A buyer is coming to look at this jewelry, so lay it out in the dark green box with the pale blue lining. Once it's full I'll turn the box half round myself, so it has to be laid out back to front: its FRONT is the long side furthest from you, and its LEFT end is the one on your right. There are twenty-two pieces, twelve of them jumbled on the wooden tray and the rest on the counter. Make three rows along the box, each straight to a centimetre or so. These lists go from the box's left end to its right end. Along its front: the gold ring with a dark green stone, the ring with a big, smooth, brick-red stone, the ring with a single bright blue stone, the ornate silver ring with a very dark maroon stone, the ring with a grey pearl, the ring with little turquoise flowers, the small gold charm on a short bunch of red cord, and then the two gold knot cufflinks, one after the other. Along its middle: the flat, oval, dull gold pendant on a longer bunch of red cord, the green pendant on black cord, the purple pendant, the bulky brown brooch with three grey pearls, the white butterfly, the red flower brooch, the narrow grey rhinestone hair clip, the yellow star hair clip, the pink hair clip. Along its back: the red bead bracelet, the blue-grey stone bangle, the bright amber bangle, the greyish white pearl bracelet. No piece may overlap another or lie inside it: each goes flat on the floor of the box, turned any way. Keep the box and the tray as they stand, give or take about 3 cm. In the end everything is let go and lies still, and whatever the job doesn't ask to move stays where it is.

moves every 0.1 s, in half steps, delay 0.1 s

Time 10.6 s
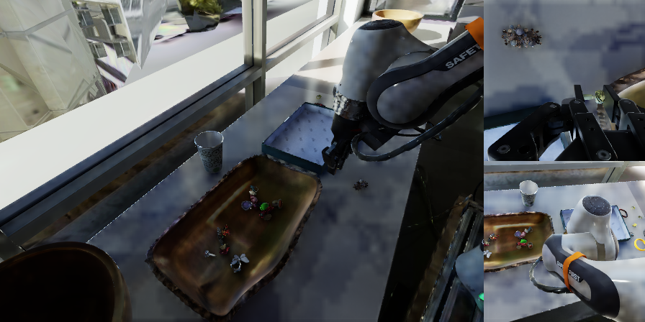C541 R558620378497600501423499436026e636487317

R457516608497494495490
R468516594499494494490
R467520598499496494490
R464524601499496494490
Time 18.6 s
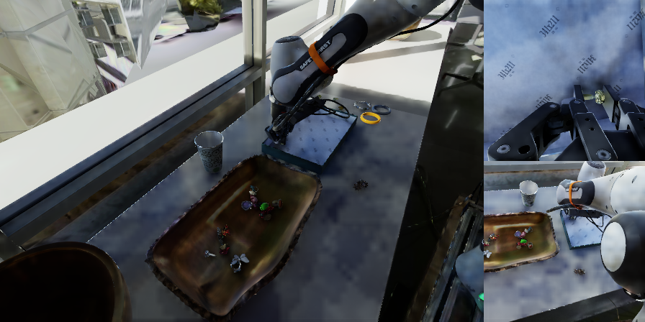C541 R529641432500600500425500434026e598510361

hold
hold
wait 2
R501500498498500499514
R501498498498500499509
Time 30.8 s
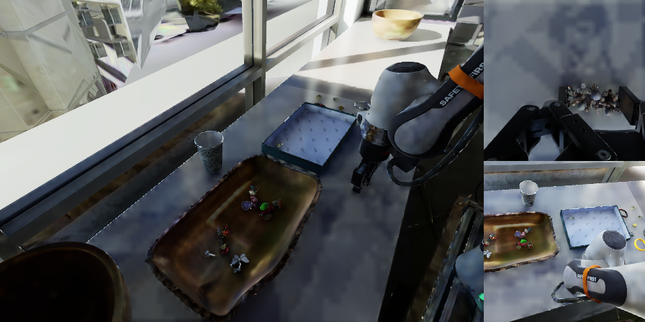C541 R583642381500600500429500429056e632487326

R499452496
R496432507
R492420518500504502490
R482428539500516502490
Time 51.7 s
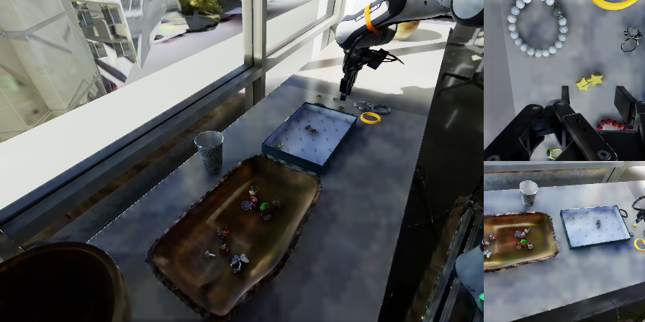C541 R602630495500600500442500418051e623523384

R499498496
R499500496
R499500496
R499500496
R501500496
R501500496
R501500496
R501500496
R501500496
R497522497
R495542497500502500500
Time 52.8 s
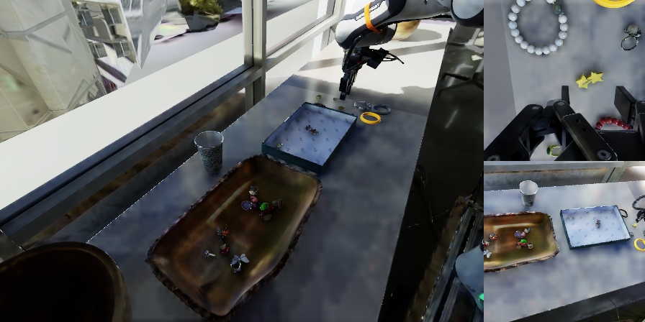C541 R602630495500600500442500418051e623523384

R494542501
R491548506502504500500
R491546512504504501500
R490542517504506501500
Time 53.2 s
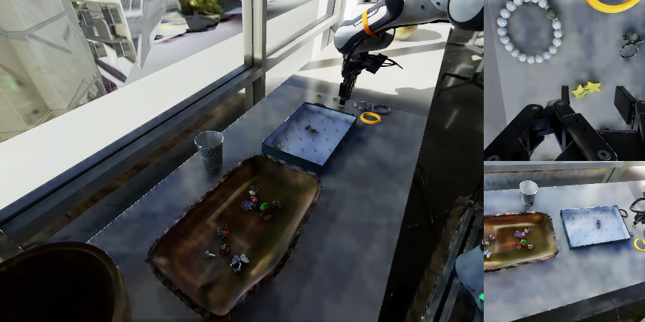C541 R602636493500600497442498418051e623525385

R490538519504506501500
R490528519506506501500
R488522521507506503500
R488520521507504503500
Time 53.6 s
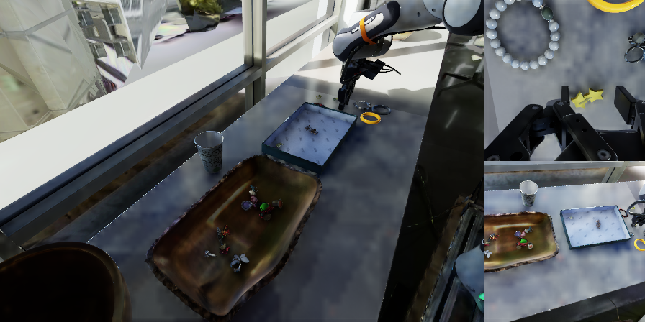C541 R602641493501600497442498419051e622527387

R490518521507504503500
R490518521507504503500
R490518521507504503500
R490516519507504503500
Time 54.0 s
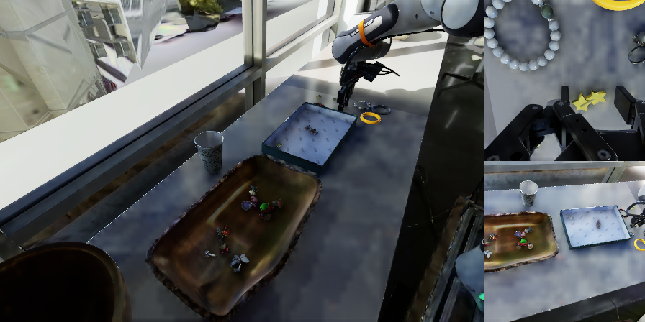C541 R602643493500600497442498419051e622528387

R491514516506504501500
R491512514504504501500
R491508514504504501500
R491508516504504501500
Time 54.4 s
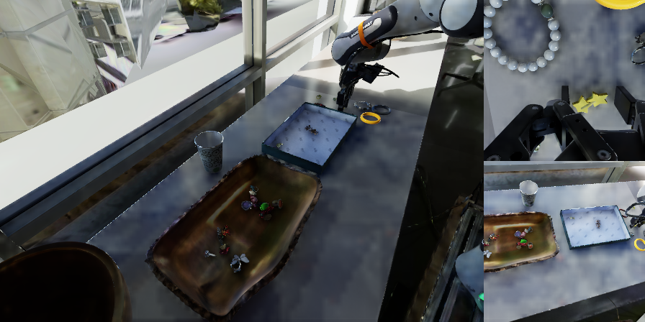C541 R602644493500600497442498419051e622528387

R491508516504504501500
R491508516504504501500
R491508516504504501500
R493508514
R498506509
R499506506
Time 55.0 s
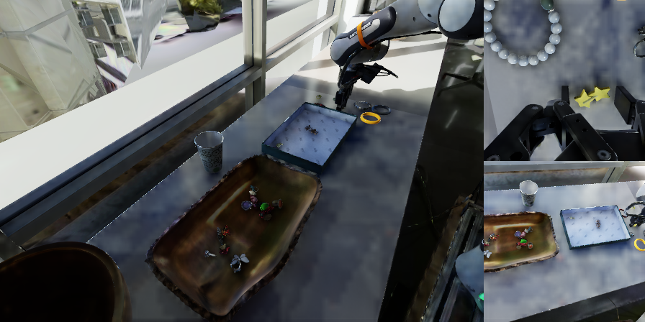C541 R600644494500600499440499420051e621529388

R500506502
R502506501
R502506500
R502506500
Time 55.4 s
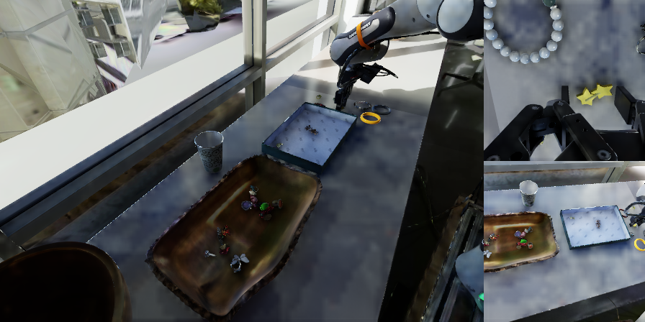C541 R600644495500600499440499420051e621529388

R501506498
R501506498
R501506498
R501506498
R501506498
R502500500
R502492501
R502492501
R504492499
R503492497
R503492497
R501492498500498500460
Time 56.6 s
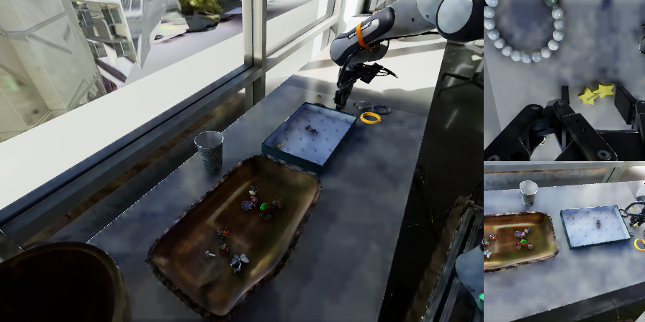C541 R600644496500600500440500420051e621529388

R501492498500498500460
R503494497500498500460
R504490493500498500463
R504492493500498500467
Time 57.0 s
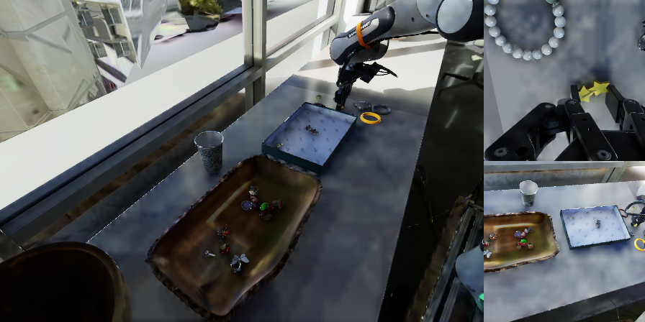C541 R600643496500600500440500420033e621529388

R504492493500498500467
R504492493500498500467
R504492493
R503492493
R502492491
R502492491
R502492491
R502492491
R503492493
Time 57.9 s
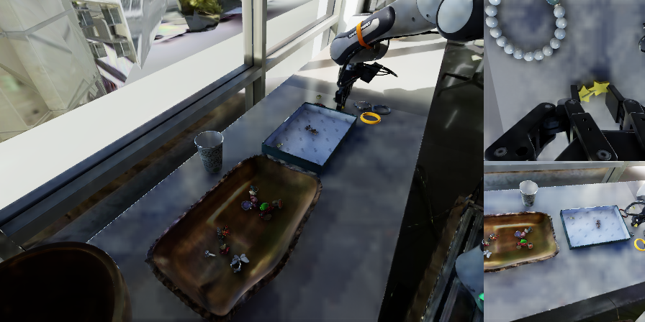C541 R600643496500600500440500420033e621529388

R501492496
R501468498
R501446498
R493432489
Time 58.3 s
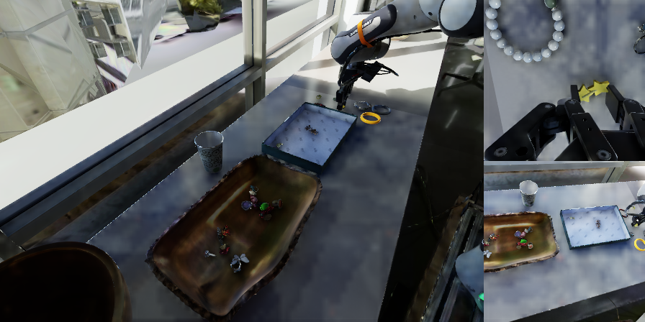C541 R600640496500600501440500420033e621526386

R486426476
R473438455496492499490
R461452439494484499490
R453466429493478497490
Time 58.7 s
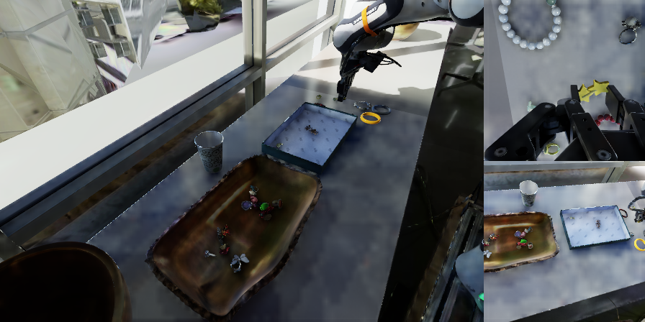C541 R598631494499600503442501419033e621521383

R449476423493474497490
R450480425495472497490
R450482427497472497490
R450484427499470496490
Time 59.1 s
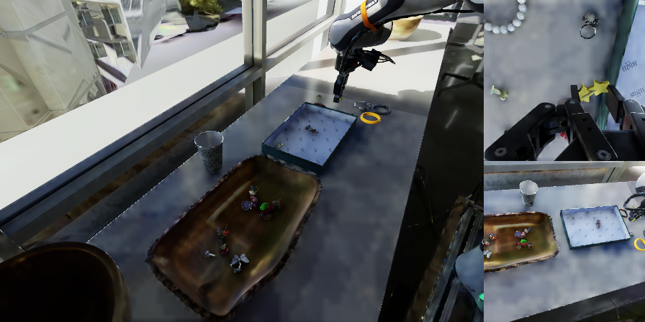C541 R589627483498600499454499411033e620514377

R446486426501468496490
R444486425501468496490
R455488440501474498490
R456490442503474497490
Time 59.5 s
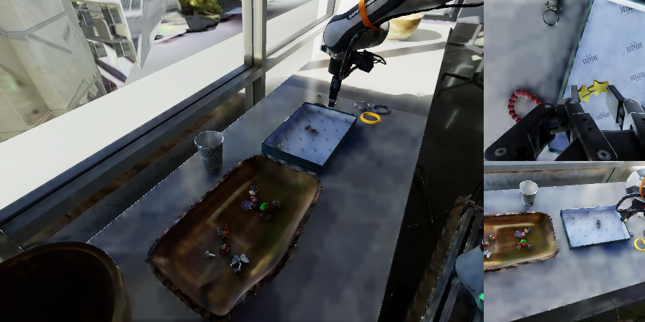C541 R580626472498600498468498405033e619509371

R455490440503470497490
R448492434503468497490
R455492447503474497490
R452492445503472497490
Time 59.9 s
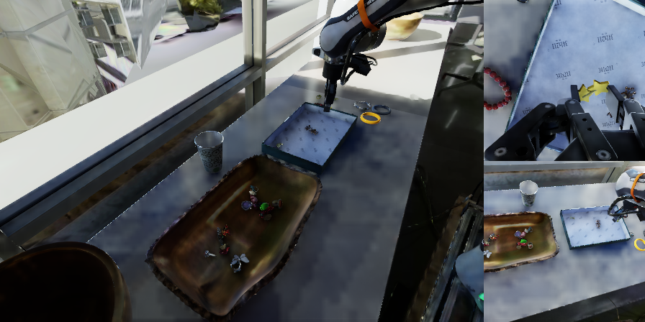C541 R574625463498600498479498402033e618506367

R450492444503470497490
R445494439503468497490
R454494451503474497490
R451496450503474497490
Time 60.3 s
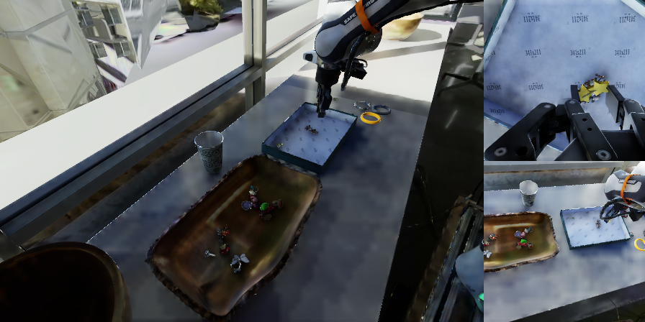C541 R566625454498600498493498400033e617503362

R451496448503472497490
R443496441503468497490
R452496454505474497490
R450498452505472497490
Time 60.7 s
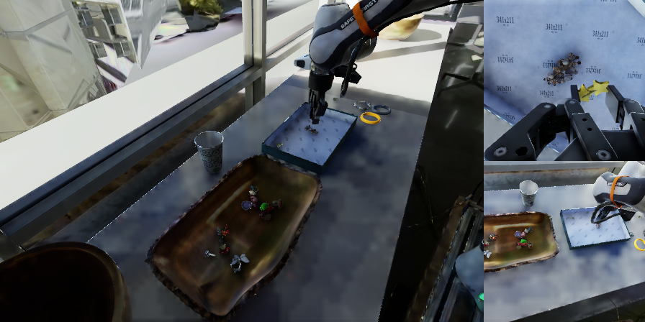C541 R558625444499600498507498400033e616501359

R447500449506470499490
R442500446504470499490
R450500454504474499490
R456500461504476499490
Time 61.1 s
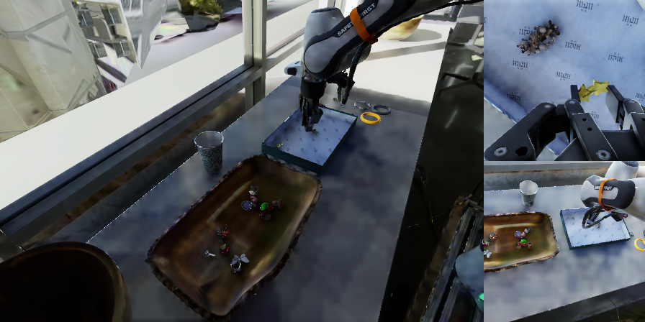C541 R549626433499600498522498403033e614499355

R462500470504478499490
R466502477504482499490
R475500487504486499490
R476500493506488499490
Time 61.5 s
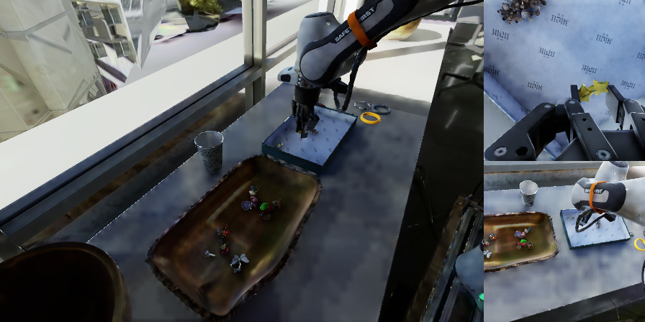C541 R545628427499600498531498405033e613499354

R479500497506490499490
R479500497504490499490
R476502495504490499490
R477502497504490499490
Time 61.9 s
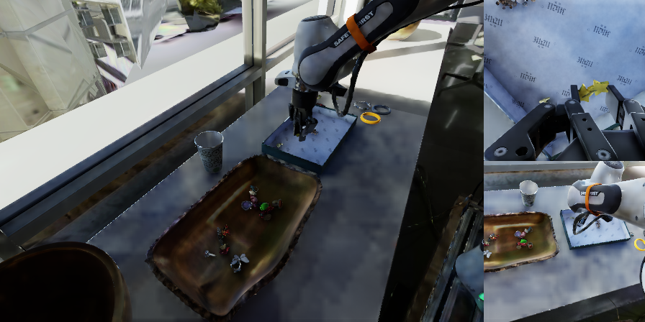C541 R543628425499600498534498406033e613499353

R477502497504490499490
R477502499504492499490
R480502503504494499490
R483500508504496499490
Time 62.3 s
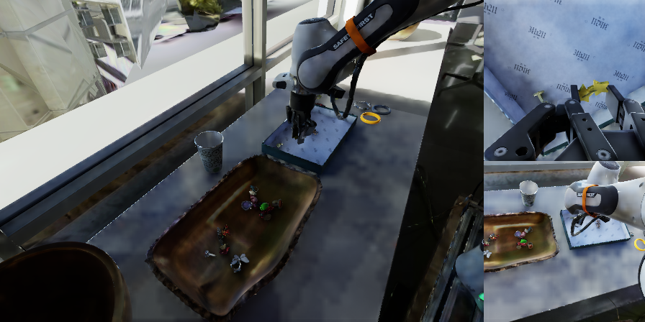C541 R542629423499600498538499407033e612499353

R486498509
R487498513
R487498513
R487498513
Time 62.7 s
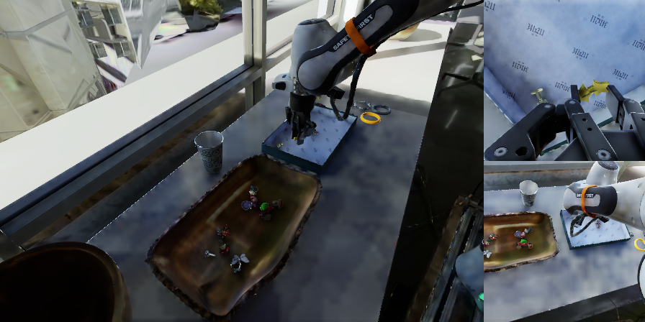C541 R542629422499600498538499408033e612499353

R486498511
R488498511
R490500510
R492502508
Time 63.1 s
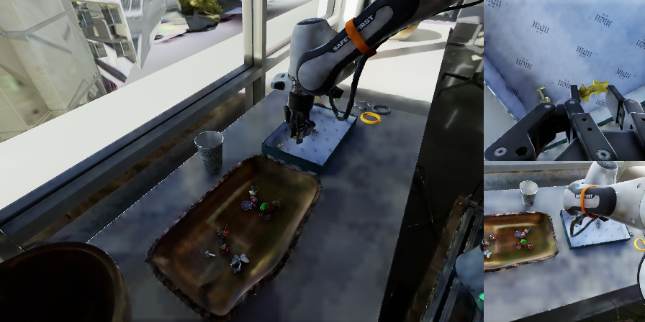C541 R540629423499600500540500408033e612499353

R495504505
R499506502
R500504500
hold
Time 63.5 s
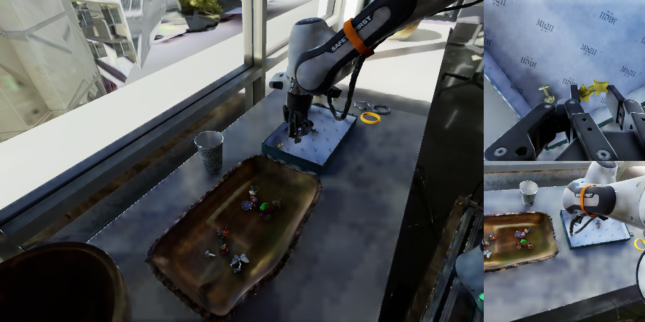C541 R540629424499600500539501408033e612499354

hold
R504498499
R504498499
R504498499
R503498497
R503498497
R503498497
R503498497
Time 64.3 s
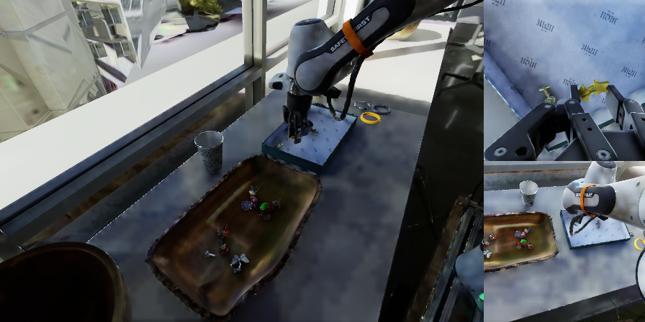C541 R540630424499600500539500408033e611500354

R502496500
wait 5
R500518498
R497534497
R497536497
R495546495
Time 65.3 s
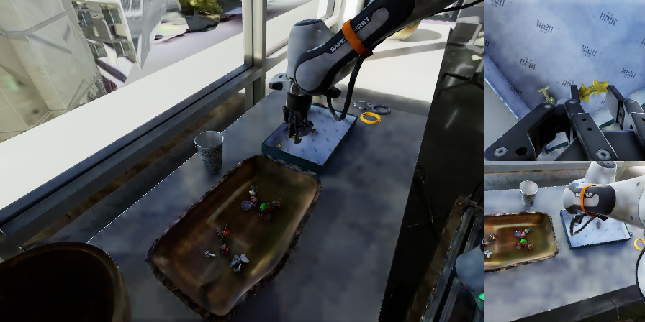C541 R540631424501600499539499408033e611500355

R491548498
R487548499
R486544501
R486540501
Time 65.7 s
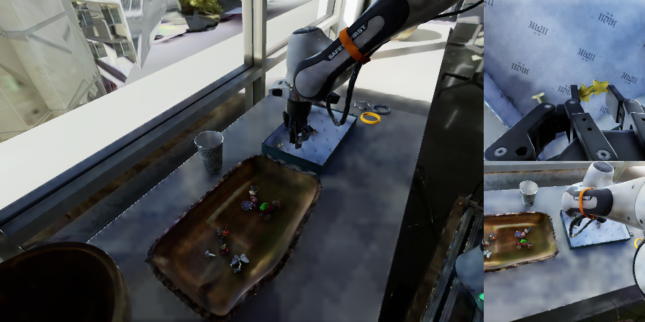C541 R540635423501600498539498408033e610502357

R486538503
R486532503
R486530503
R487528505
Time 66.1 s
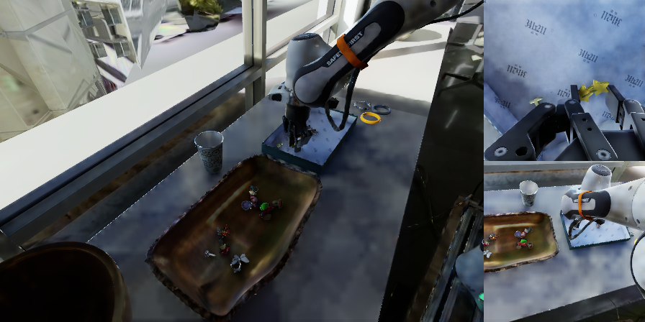C541 R540638423501600498539498408033e609503358

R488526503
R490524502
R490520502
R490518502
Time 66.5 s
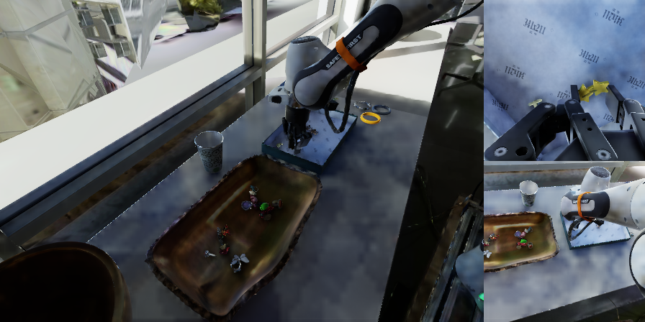C541 R540640423501600498539498408033e609504359

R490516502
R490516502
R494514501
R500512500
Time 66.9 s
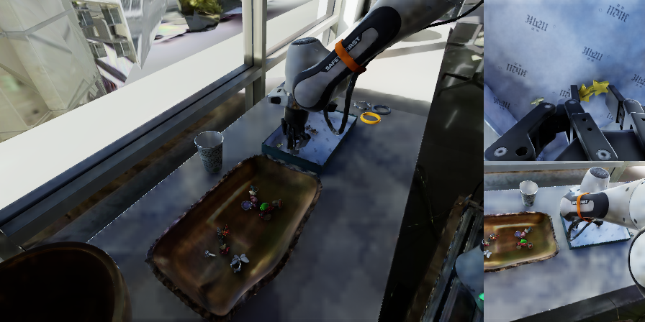C541 R539641423500600499539499408033e608504359

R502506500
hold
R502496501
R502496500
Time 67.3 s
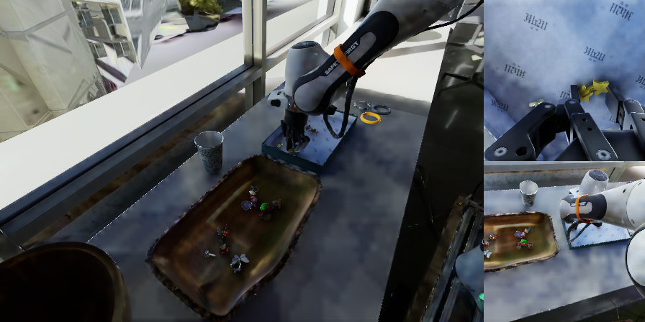C541 R539642423500600500539500408033e607505359

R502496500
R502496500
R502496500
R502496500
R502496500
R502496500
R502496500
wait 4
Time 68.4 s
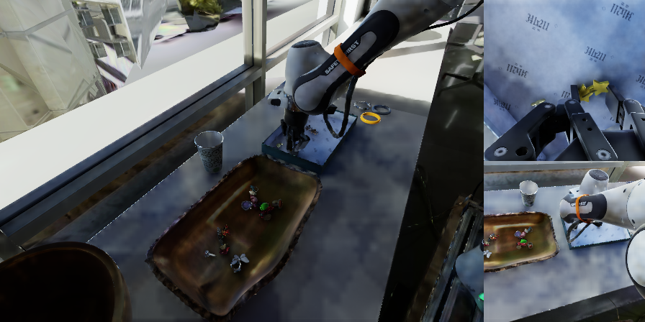C541 R539642423499600500539500408033e607504359

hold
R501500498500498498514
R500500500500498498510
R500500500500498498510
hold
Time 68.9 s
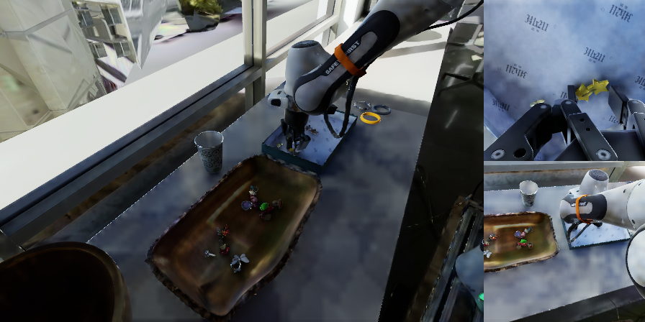C541 R539642423500600500539500408043e607504359

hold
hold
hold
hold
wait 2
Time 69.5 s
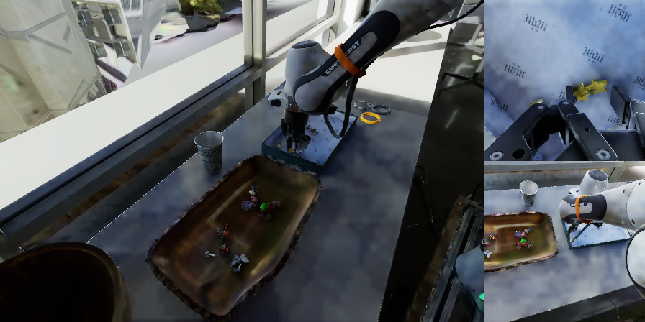C541 R539642423500600500540500408043e607504359

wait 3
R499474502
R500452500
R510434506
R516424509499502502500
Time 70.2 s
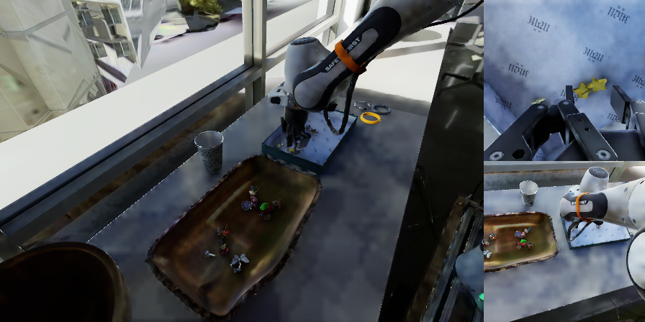C541 R539638424501600500540500408043e609503357

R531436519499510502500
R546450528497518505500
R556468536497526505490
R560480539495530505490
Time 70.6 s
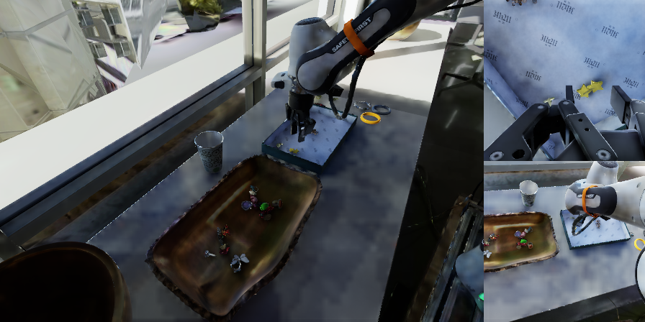C541 R545628429502600502534501406041e612499354

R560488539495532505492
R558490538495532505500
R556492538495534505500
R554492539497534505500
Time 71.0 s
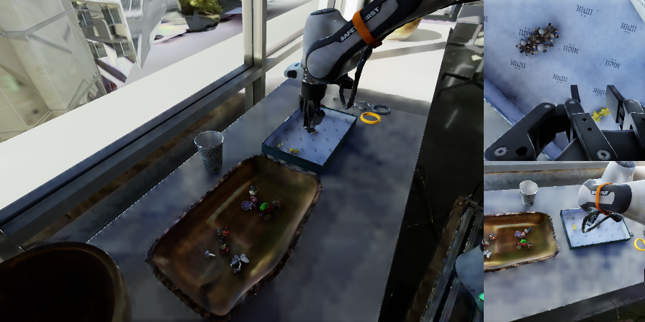C541 R554626435502600501523501403033e615498354

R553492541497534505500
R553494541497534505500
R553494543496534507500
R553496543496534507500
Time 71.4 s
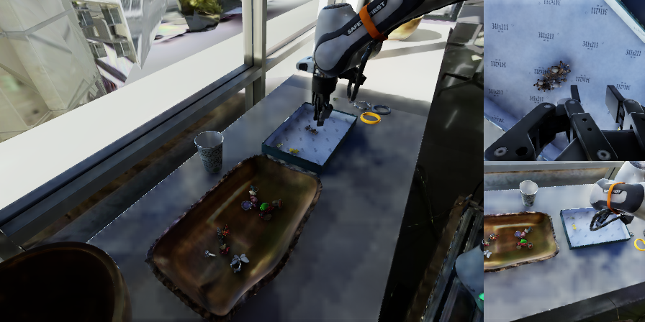C541 R565624443503600501506501400033e617498355

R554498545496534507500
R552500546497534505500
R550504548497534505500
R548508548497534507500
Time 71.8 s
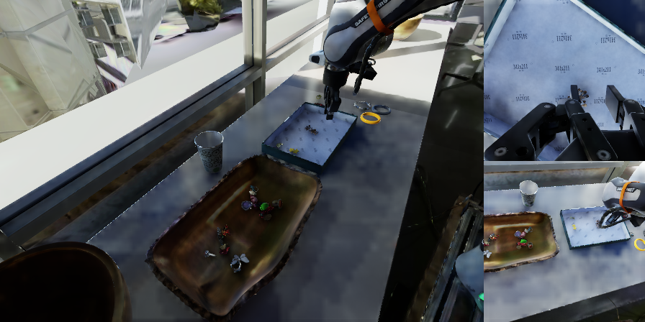C541 R574623449503600501493501400033e619498356

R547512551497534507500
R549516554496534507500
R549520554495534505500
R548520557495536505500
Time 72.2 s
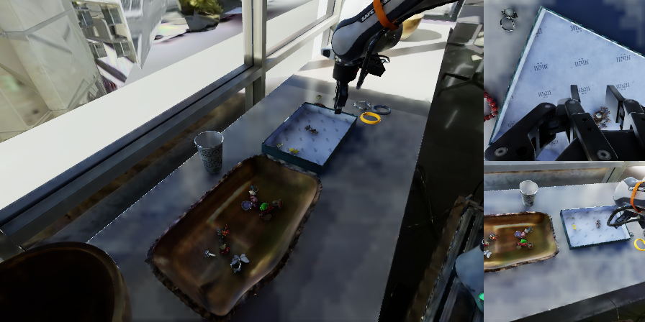C541 R583622456502600501478502402033e621499358

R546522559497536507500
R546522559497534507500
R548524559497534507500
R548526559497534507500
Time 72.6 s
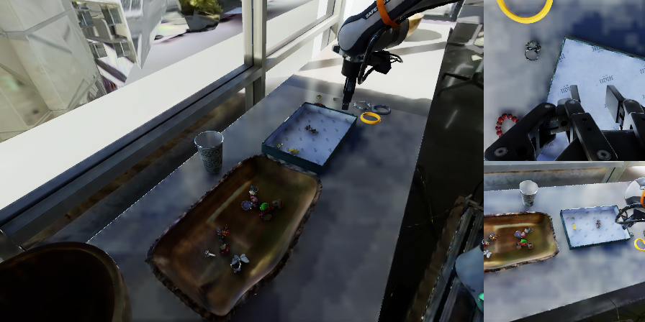C541 R592623463502600501464502407033e622501362

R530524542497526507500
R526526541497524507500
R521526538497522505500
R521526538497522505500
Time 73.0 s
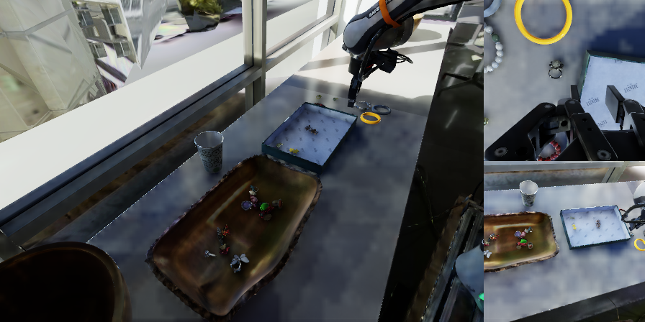C541 R599624469502600501453502412033e622503365

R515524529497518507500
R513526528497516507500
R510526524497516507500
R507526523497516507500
